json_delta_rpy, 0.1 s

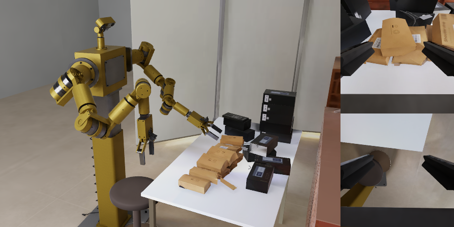R 441 -458 127, 3 2 -100, -1 -100 -2, 91. L 691 69 72, 86 2 -50, 1 -100 -2, 91. Camera 1022 -1741 879, -32 88 -34, 94 34 0

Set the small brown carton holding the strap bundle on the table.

{"left": {"position": {"x": 6.1, "y": 0.2, "z": -4.4}}}
